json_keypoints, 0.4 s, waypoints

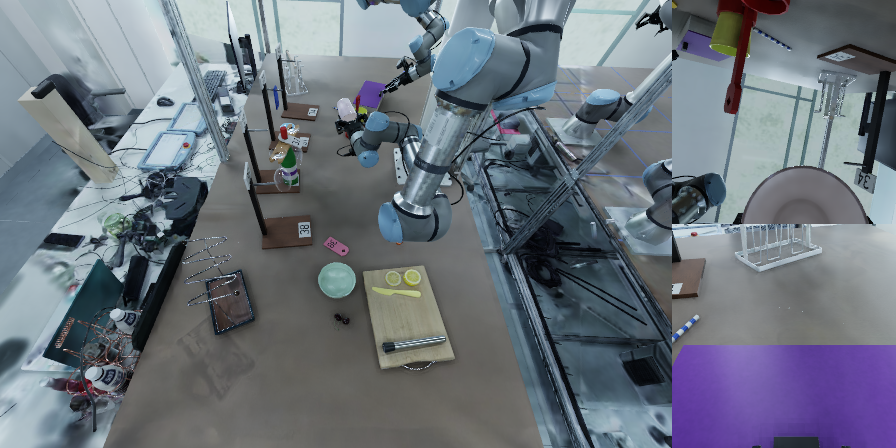R 147 -592 83, 73 -22 -65, -29 -96 1, 54. L 379 -41 257, 28 -96 -2, 95 27 -18, 76. Camera 403 1107 996, 1 -59 -80, -100 -4 2
{"right": {"points": [59.8, -564.8, 160.9, 158.1, -556.2, 83.2, 136.6, -627.3, 83.7]}, "left": {"points": [345.9, 74.2, 259.4, 424.3, -28.0, 248.8, 333.4, -54.3, 265.8]}}

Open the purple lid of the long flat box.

{"right": {"points": [83.4, -570.6, 135.1, 181.7, -562.0, 57.4, 160.1, -633.0, 57.7]}, "left": {"points": [346.0, 74.4, 259.3, 405.5, -33.3, 252.0, 352.1, -48.7, 262.0]}}
